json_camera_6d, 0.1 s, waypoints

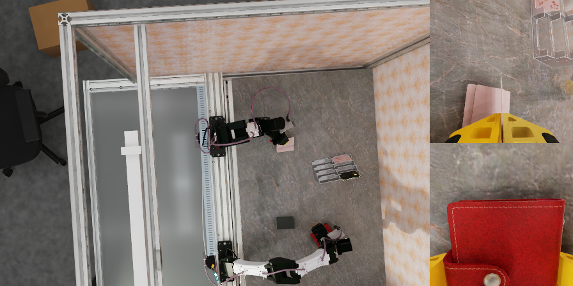R 531 451 1997, 12 -14 98, 58 81 5, 81. L 347 -12 1962, 72 38 58, 20 68 -70, 0. Camera 2000, 2 0 -100
{"right": {"position": [0.531, 0.451, 1.997], "rotation": [0.805, -0.565, -0.179, 0.581, 0.812, 0.049], "gripper": 0.081}, "left": {"position": [0.347, -0.012, 1.962], "rotation": [0.664, -0.622, -0.416, 0.201, 0.684, -0.701], "gripper": 0.000}}

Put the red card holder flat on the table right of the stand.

{"right": {"position": [0.540, 0.457, 1.984], "rotation": [0.807, -0.549, -0.218, 0.567, 0.824, 0.023], "gripper": 0.070}, "left": {"position": [0.347, -0.006, 1.954], "rotation": [0.666, -0.618, -0.418, 0.151, 0.660, -0.736], "gripper": 0.000}}
